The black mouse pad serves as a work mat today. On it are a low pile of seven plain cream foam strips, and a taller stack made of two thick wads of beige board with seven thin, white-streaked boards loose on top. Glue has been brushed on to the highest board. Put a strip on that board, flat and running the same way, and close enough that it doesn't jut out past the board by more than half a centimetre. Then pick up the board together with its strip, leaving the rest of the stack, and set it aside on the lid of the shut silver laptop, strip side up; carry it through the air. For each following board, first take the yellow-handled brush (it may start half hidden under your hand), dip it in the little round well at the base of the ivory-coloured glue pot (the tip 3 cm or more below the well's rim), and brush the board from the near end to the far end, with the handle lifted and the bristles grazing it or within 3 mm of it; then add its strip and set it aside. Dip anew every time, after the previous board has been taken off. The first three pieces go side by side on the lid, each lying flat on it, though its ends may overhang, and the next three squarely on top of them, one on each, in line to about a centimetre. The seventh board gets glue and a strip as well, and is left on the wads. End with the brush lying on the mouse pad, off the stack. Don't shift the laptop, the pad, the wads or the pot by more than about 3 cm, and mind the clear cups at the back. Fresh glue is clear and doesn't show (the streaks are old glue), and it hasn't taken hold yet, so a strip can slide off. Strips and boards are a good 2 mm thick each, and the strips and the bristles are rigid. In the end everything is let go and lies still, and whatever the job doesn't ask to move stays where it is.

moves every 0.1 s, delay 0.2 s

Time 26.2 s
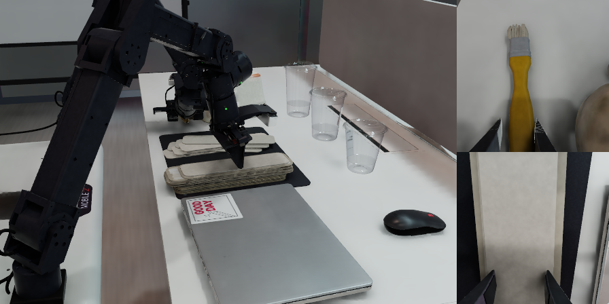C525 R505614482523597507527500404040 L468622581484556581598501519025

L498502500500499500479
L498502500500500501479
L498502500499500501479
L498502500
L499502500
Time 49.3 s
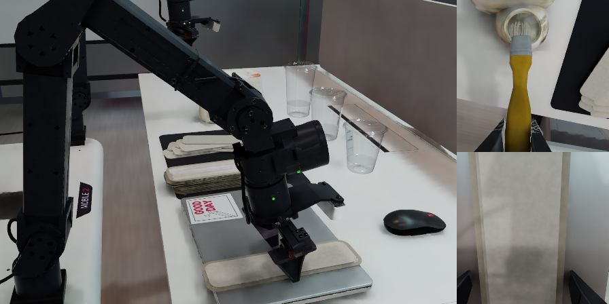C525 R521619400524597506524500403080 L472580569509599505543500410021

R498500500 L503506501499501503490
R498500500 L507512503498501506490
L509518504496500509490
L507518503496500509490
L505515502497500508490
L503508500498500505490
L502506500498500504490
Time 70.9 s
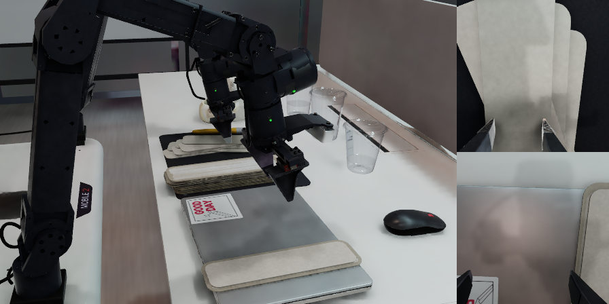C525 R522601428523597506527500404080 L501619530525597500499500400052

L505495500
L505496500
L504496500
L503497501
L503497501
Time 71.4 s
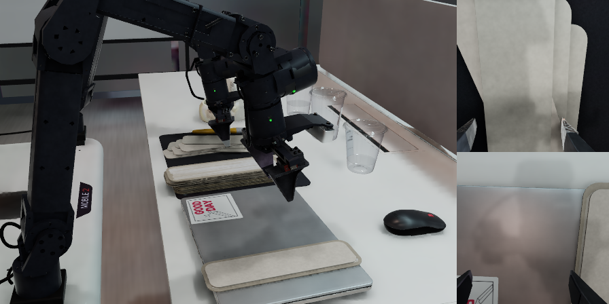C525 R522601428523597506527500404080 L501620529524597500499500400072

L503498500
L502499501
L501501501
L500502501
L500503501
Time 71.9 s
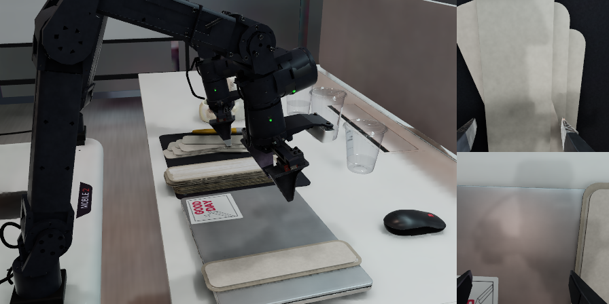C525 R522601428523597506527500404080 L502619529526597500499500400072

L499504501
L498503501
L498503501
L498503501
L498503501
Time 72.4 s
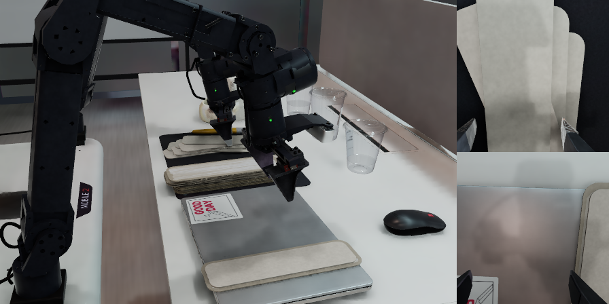C525 R522601428523597506527500404080 L502619529526596500499500400072

L499502500
L499501500500500500480
L499501500500500500480
L500501500500500500489
hold
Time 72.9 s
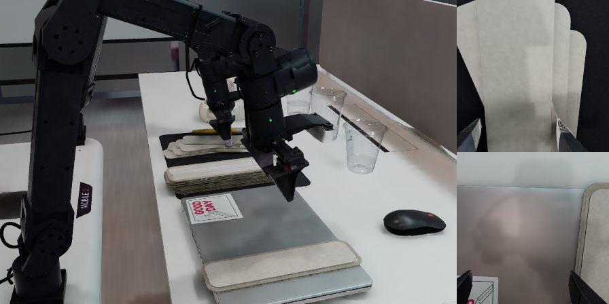C525 R522601428523597506527500404080 L501620529526597500499500400056

hold
hold
L500500500500500500506
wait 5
L500496500
L500491500
L499481498
L498473497500499500500
L496469489500497500500
L494470482500494501500
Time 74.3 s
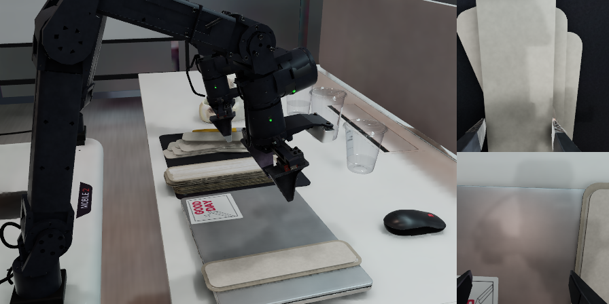C525 R522601428523597506527500404080 L502614529526596500499500400056

L491475474500492502500
L490479471500490501500
L489482469499489501500
L490483471499489501500
L493489483500492500500
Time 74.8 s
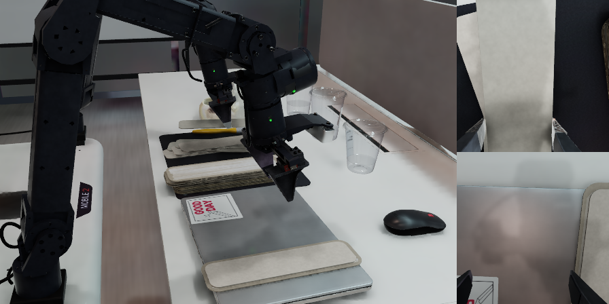C525 R522601428523597506527500404080 L500604516526597503510500400056

L493491486501493501500
L494491485501493501500
L494491484500493500500
L495496491500495501500
L496497495501496501500
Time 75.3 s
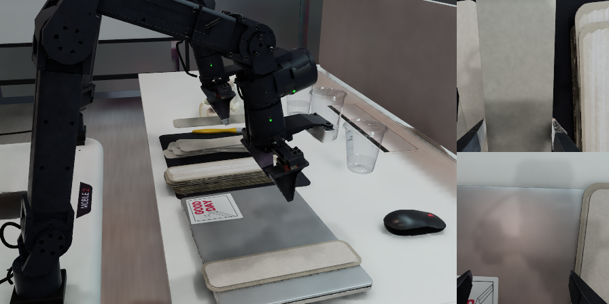C525 R522601428523597506527500404080 L498598507526596504520499402056

L497496494501496501500
L496495492501497501500
L496496493
L497498497
L497498497501498500500
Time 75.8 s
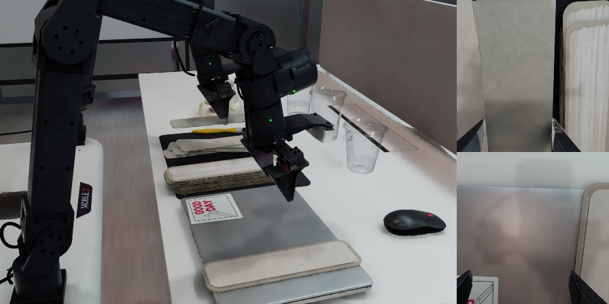C525 R522601428523597506527500404080 L498597503525597506524499403056

L497497496501497500500
L497496494501497500500
L498497496
L498499499
L498499501
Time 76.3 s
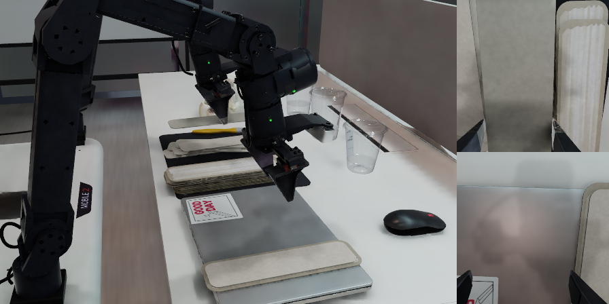C525 R522601428523597506527500404080 L497596500526596507527499404056

L498499502
L499499501
L499500501
hold
hold
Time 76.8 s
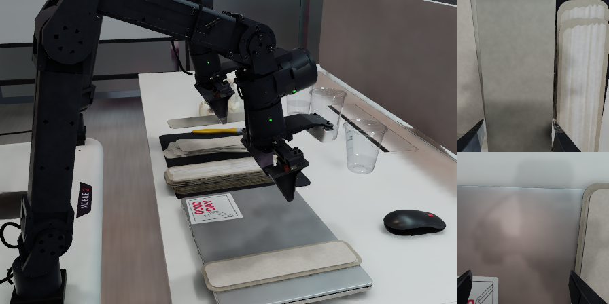C525 R522601428523597506527500404080 L497595500525596507527500404056

hold
L500504494
L500507487
L502512477
L504513470
L505515468
L505516468
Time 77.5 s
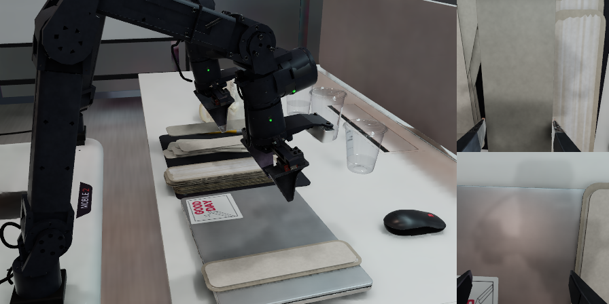C525 R522601428523597506527500404080 L497600493524597508527502404056

L505518473
L505519477
L505518484
L504517489
L503514494
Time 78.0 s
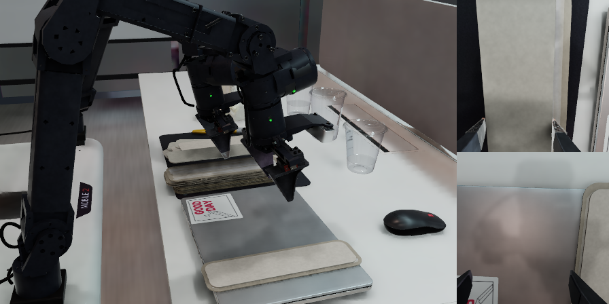C525 R522601428523597506527500404080 L498609481524597508527502404056

L502513497
L502507499
L502503499
L502501499
hold
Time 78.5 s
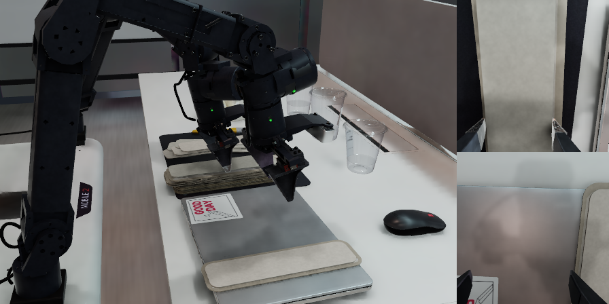C525 R522601428523597506527500404080 L499614480525597508527501404056

L501500500499500500514
L501500500499500500512
L501500500499500500507
hold
hold
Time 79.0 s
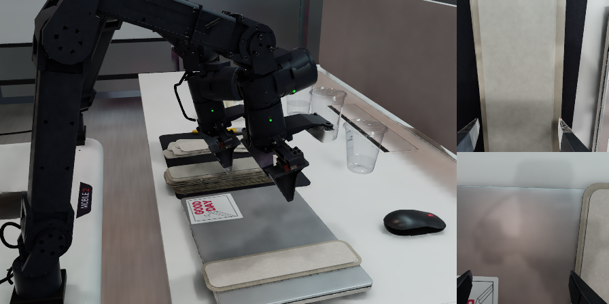C525 R522601428523597506527500404080 L499614480525596508528501404067

hold
L500492500
L500485500
L498477508500500498469
L496473517501501495469
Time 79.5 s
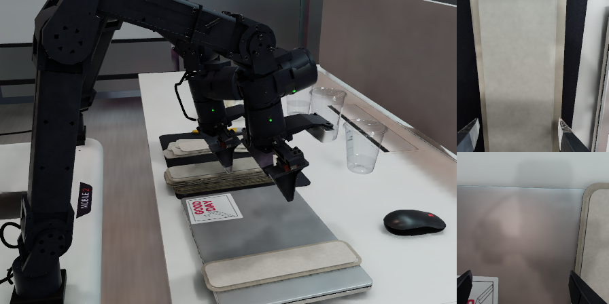C525 R522601428523597506527500404080 L499612480525597507528500404067

L494483527502502492481
L494495534503503490500
R498500507 L495500535503503489500
R496501514 L498499532502503488500
R493502525 L499498532502503488500
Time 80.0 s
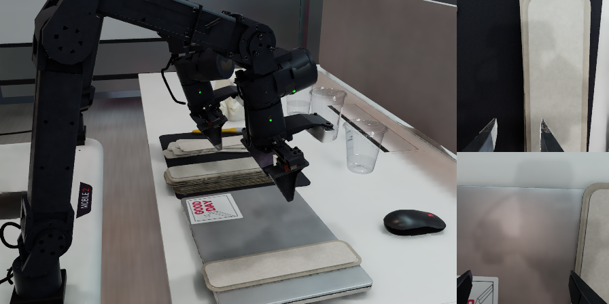C525 R522601428523597506527500404080 L494607492534594509525500403036

R491503531 L498499532502504488500
R490504533 L497499532502504488500
R491504532 L498498532502504487500
R491504532 L498498532502503487500
R490504532 L498498533502503488500
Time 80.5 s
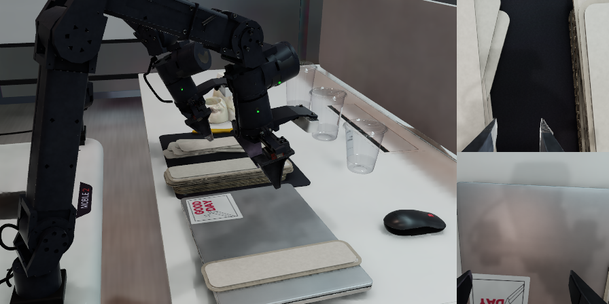C525 R517601443523597507528500404080 L490608508549586509520499402036

R490504532 L498498533502503488500
R490504532 L498499532502504488500
R490504532 L497499530502505488500
R490504532 L497498530502505488500
R490504532 L498498530502505488500
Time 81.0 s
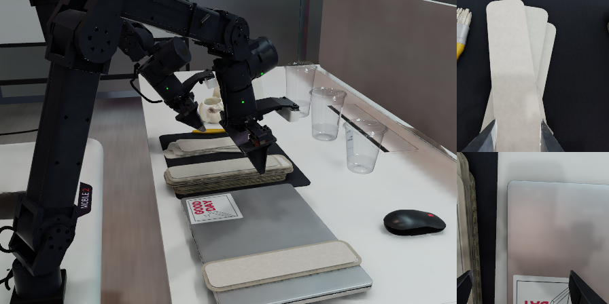C525 R511603459523597507528500404080 L485609525563577510517499401036

R490504530 L498498529502505488500
R494503518 L500497516501504492500
R495503515 L501496513501504492500
R496503515 L500497515501504492500
R495503516 L499498517501503493500
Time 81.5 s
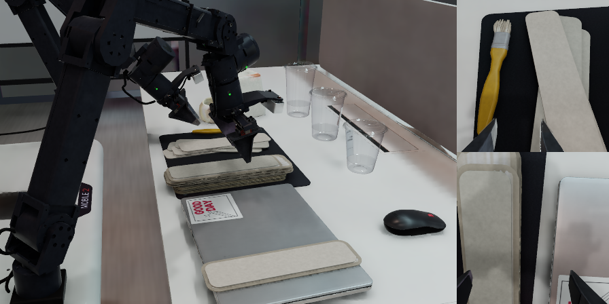C525 R507604472523597507527500404080 L482610537574567509513499401036

R495503512 L502497510501503494500
R497502508 L502497508501503495500
R498503506 L501497508501503495500
R498502506 L501497507501502496500
R498502505 L501497505500502496500
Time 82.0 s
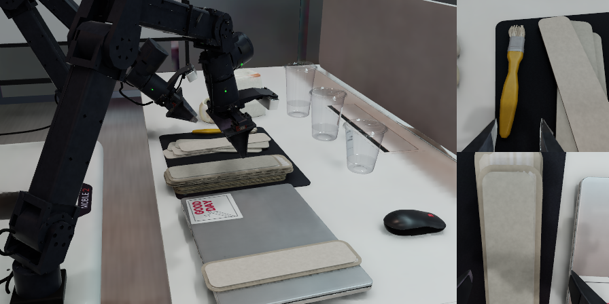C525 R505604478523597507527500404080 L481610544578562509511500401036

R498502505 L501497505500502496500
R498503505 L501497506501502496500
R498503505 L502497506501503496500
R499502502 L502497503500502497500
L503497499500502497500
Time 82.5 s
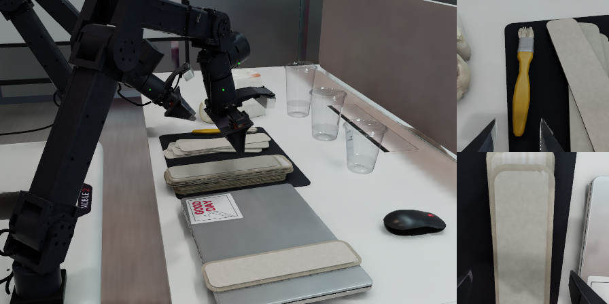C525 R504605481523597507527500404080 L480610548580559509510500401036

L503497498
L503497499
L502498498
L502498499
L502498499
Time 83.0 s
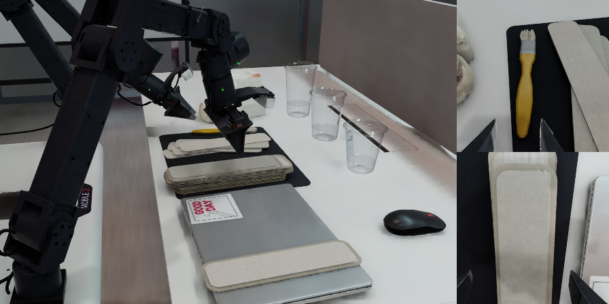C525 R504605481523597506527499404080 L480610548581558508510500400036

hold
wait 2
R497505500 L505504500
R494510499 L510509500500501500500
R491514499 L517514500
R492510500 L520514500500502499500
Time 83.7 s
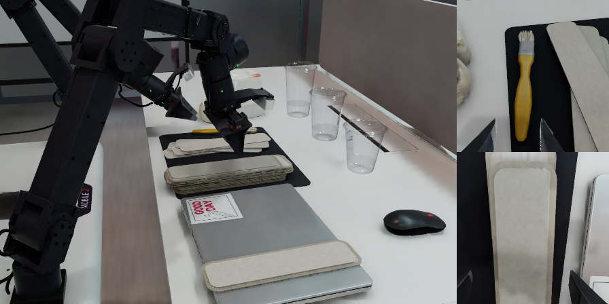C525 R503608480523597504527498404080 L481612548581558507509500400036

R495505501503501499500 L517509501
R498504501503501499500 L513507501501501497500
R499504500 L510508501
R498503501 L509508501
R499501501 L506505500500501499500
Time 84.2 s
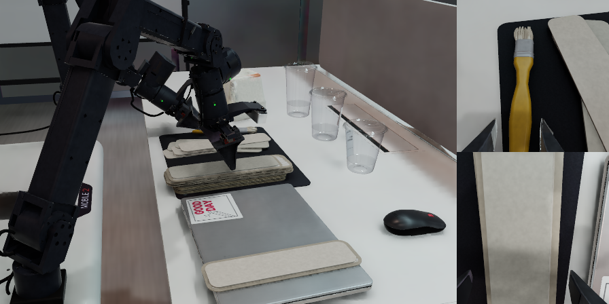C525 R500613479523597504526498404080 L488619548581558506507500400036

R499500502 L505503501
R500501501 L504505500
R500502501 L504506500
R500501501 L503505500
R500502501 L502503500
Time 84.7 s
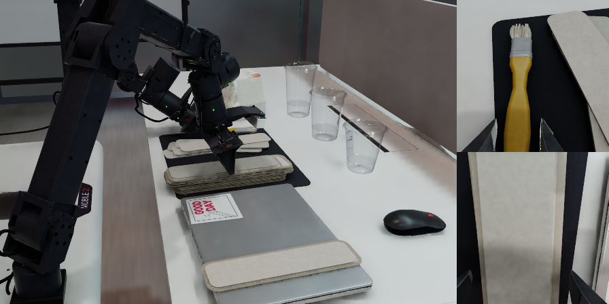C525 R499615479523597505526499404080 L490622548582557505506500400036

R500503501 L500503500
L498503501
L498503501
L498503500
L498503500
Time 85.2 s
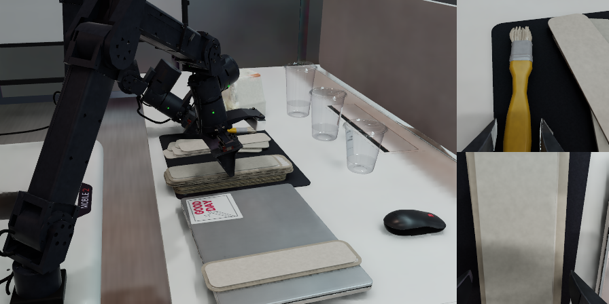C525 R499616480523597506526499404080 L491622548583556505506500400036

L498503500
L498503500
L498502500
L498502500
L498502500
L498502500
L498502500
L498502501
L498502501
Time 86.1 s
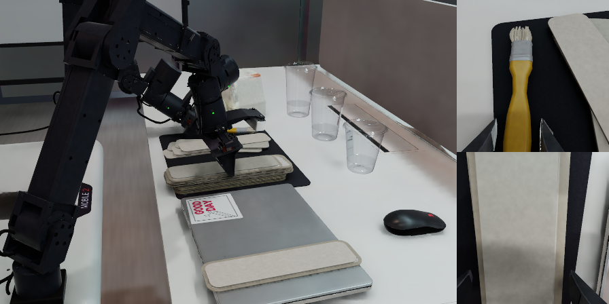C525 R499616480523597506526500404080 L491622548583556505506500400036

L498502500
L498502500
R500500499500500500483 L498502500500500501464
R500500499500500500483 L499502500500500501464
R500500500500500500491 L499502500500500501478
R500500500500500500495 L499502500500499501479
R500500500500500500495 L499502500500500501479
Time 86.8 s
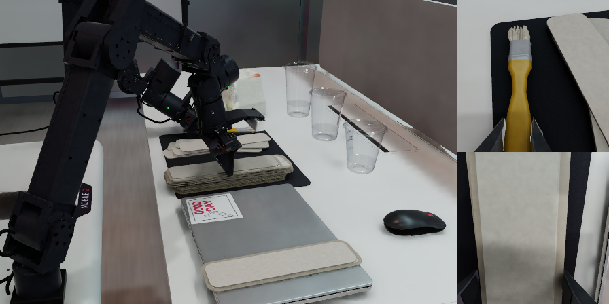C525 R499616480523597506526500404069 L491622548582556504505500400021

R500500500500500500495
R500500500500500500505
hold
L499499500
L498496500
L496491500
L497486499
L500485499
L504483500500500495490
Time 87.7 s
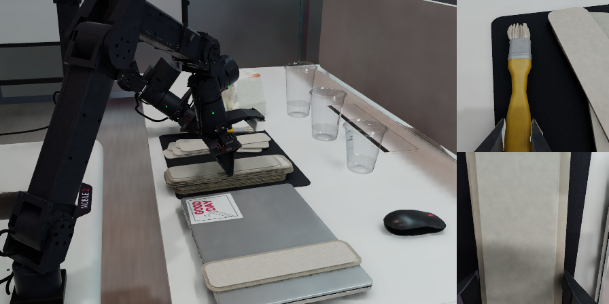C525 R499616480523597506526500404069 L488622548579561505506500400021

L506481500501501494490
L508478499501501493490
L509477499500501493490
L510476500500501492490
L511476500500501492490
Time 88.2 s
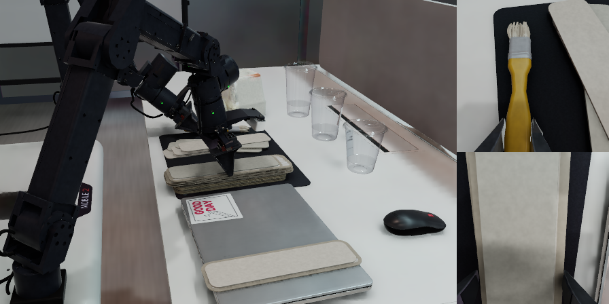C525 R499616480523597506526500404069 L486620548577563505507500400021

L512479499500501492490
L512481499500501492490
L512482500500501491490
L513481500501501491490
L514481499501501491490
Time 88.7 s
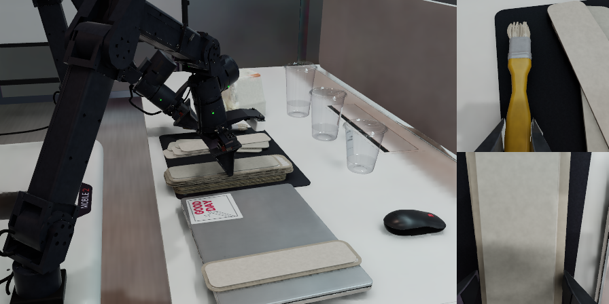C525 R499616480523597506526500404069 L485619548577564505507500400021

L514481500501501491490
L511484501500501492490
L507490500500501495490
L504495498
L502497499
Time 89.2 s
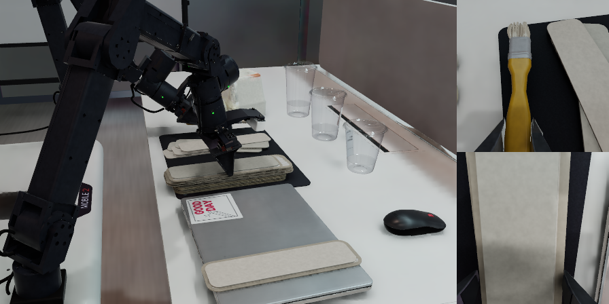C525 R499616480523597506526500404069 L488615548581558505506501400021

hold
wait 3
R500496500
R500493500
R501485499
R501479498
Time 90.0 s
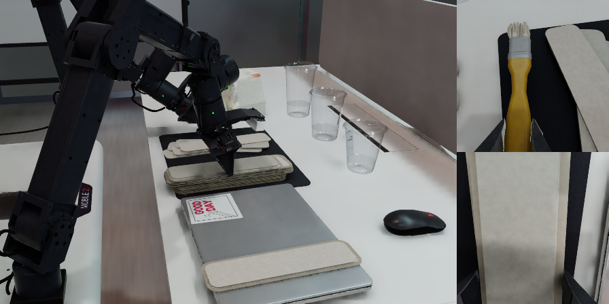C525 R499615479523597506526500404069 L488614548582558505506501400021

R503476490
R505476483
R508481477
R510486473
R509491473
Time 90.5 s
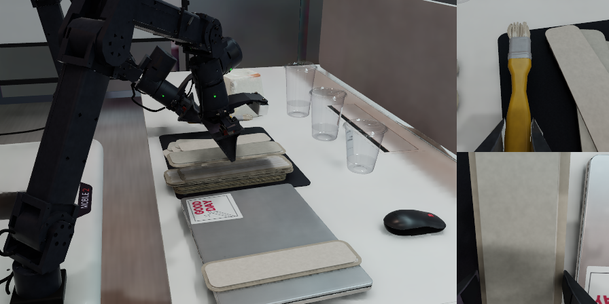C525 R502604475524597507525501403069 L488614548582558505506501400021

R507494477
R505496483
R502498490
R502499491
R501498491
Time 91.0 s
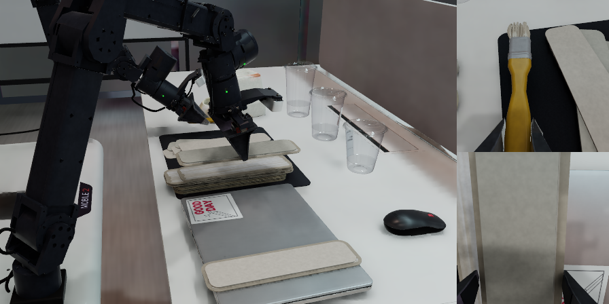C525 R506601465524597507525500403069 L488614548582558505506501400021

R502498491
R502498492
R502499492
R501499493
R501499492
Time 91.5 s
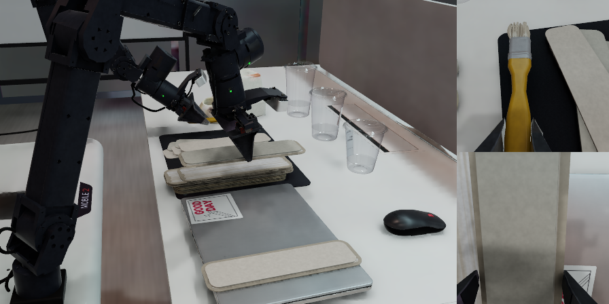C525 R508599462524597507525501403069 L488614548582558505506501400021

R501500494
R500500497
hold
hold
hold
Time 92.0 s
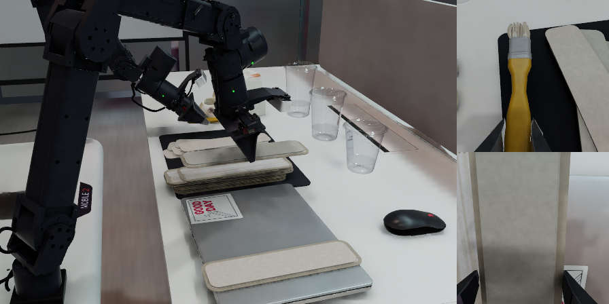C525 R509599460523597507525500403069 L488614548582558505506501400021

hold
R500503492 L495494500499498504490
R502505485 L491488501498497507490
R504507475 L484483503497494513490
R507509469500500499500 L477482505497492519490
R507509467 L474481507496491522490
R508509468 L473483508495491524490
R507509468500500499500 L474484511495491524490
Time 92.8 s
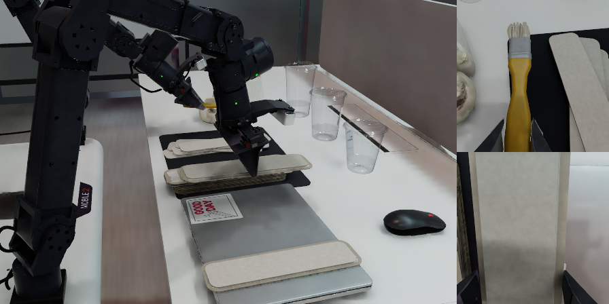C525 R510603447522597505525500403069 L484602549572569508513498401021

R507510468 L475483514496491524490
R507511468 L478485516496491524490
R507512468 L479485517496491524490
R506515473 L481486519496491523490
R506516479 L483488518496492521490
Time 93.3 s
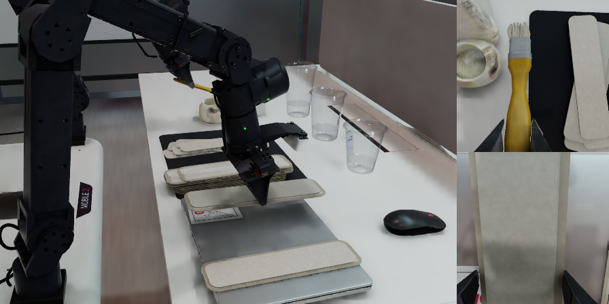C525 R513608430522597505524499403069 L477590555545589509527496404021

R505513487 L485494513497494516490
R504511493 L487496511498495514490
R503510497 L490496511498496513490
R502510498500500499500 L491496511499496512490
R502509498 L490497509499497511490
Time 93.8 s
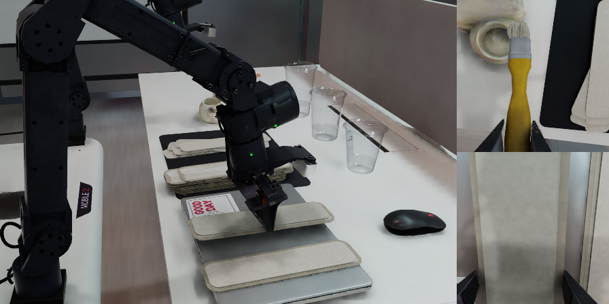C525 R515614423523597505524499403069 L475584562525597507537497407021

R502507498 L491499505499498508490
R502507499 L492500505499498507490
R501508500 L493500505499498507490
R501509500 L493499507499498508490
R501509499 L492499507499498508490
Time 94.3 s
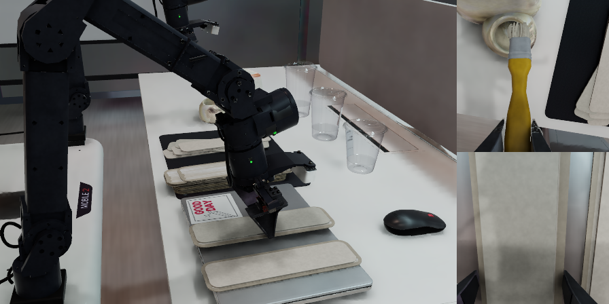C525 R515616422524597505524499403069 L474583566517598506540498408021

R501508499 L492499505499498508490
R501505500 L492501502500499506490
R501503501 L492502501500500505490
R501503500 L492502500500500504490
R501503500 L492502500500500504490
